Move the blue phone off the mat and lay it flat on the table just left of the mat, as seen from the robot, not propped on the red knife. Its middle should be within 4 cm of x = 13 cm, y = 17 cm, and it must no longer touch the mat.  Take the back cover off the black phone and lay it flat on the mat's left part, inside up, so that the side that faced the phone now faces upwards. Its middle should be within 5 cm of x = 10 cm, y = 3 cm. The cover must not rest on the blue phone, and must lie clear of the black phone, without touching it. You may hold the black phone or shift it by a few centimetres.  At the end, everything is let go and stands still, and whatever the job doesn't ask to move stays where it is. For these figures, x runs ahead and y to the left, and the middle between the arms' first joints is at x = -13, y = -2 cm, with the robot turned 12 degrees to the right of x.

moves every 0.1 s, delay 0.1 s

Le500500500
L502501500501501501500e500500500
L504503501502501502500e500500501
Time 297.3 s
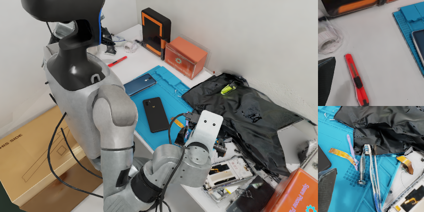C553 R530618320532558575591504458083e481610274 L451622434576560527537495407082e402619394

L507504501503502503500e501500501
L510505501505504503500e501499501
L514505500506505504500e501499502
L517505500508506504500e501499503
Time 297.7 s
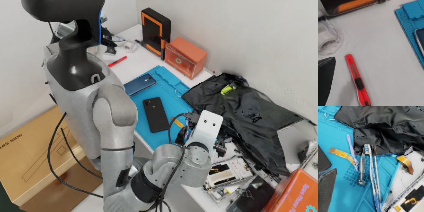C553 R530618320532558575591504458083e481610274 L453624435574561527536499407082e403619394

L519506499508506504500e501498503
L522505499510507503500e501498503
L525505497510508502500e502498503
L527505495510508501500e502498504
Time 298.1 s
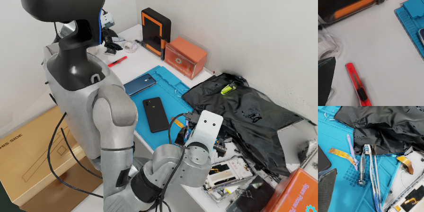C553 R530618320532558575591504458083e481610274 L459627435573563528530508405082e403618395

L529504493510508500500e502498504
L531503490510508499500e502498504
L533502487509507497500e503498504
L533501485508506495500e503498504
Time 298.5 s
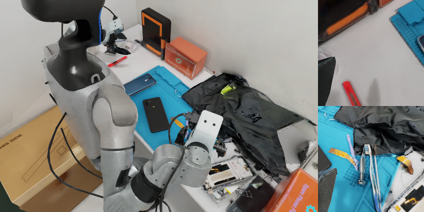C553 R530618320532558575591504458083e481610274 L468630433574560529522518404082e403618395

L532501482507506494500e502498504
L531500480505505493500e502498504
L529499479504503492500e503498504
L527499477501502491500e503499503
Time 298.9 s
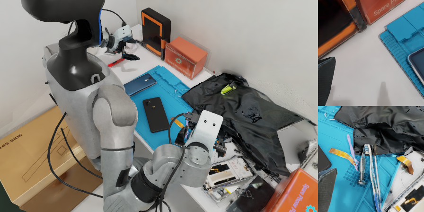C553 R530618320532558575591504458083e481610274 L478632427579554529519524405082e404617396

L524500476500500491500e502499503
L520500477498498492500e502498503
L517501477496497493500e502498504
L513502478494495493500e502498503
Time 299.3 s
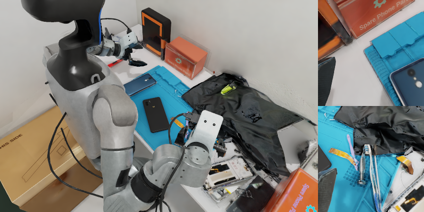C553 R530618320532558575591504458083e481610274 L485634420582548530523521405082e405617397

L509505479493494495500e501499502
L504506481492492496500e501499502
L501508482492491498500e501499502
L498509484492491499500e501498502
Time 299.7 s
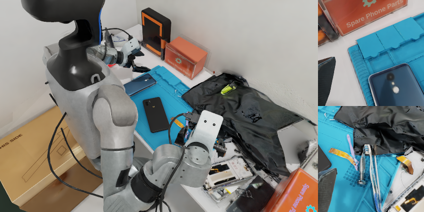C553 R530618320532558575591504458083e481610274 L487637414581547534532512406082e405617398

L495511485491491501500e501499502
L492511487491490502500e501499502
L490511487492490504500e501499502
L489511488493491505500e501499502
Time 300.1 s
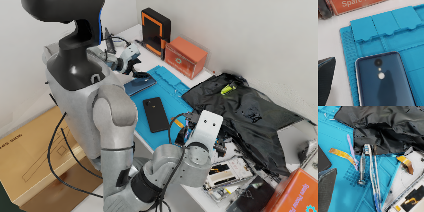C553 R530618320532558575591504458083e481610274 L485642410575553539544504410082e405616398

L489511489493492505500e501499502
L489510491494493505500e501499501
L490508492495494504500e501499501
L492505493496495503500e501500501
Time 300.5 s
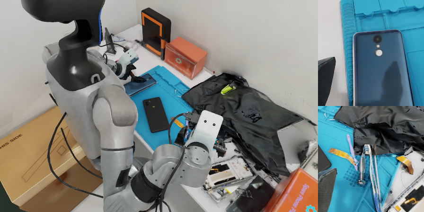C553 R530618320532558575591504458083e481610274 L480647407566562542553501415082e405616398

L495503494497496502500e501500501
L497501495e501500501
L500498497e501500501
L501497498
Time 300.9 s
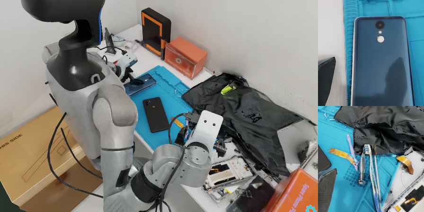C553 R530618320532558575591504458083e481610274 L478649405562566543557500418082e405616399

L502497498
L502496498
L502496498
L502496498
L502497499
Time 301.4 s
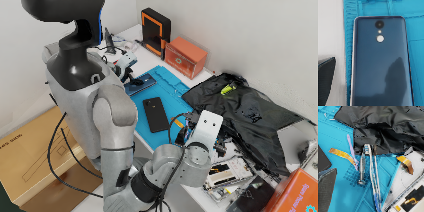C553 R530618320532558575591504458083e481610274 L478649405562566543557500418082e405616399

L502498500
hold
hold
hold
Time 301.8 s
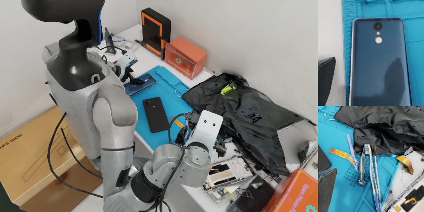C553 R530618320532558575591504458083e481610274 L478648405563565543557499418082e405616398

hold
L501506500
L502512500
L502518501
L500520501
L499517501
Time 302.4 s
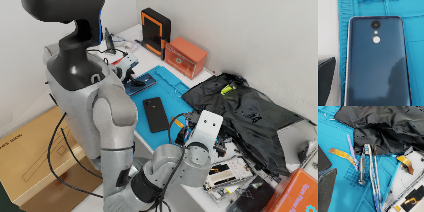C553 R530618320532558575591504458083e481610274 L479651405563565542557499418082e406618397

L498515501
L499513501
L498512500
L499509500
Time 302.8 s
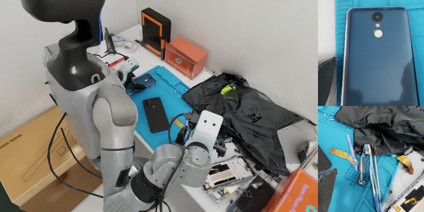C553 R530618320532558575591504458083e481610274 L479656405563565543557499418082e405619395

L498509499
L499509499
L498509499
L498507499
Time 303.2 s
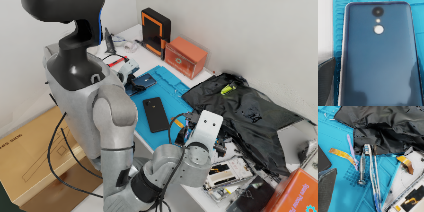C553 R530618320532558575591504458083e481610274 L479658405563565543557499418082e405620395

L498505499
L499503499
L499503499
L499503499
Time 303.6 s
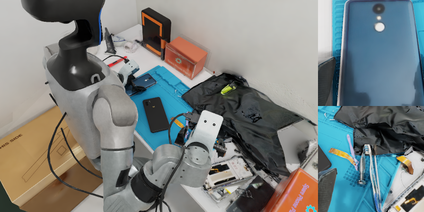C553 R530618320532558575591504458083e481610274 L479659405563565543557499418082e405620394

L499503499
L499502499
L499502499
L499502499
L499502499
L499502500
L499501500500500501460
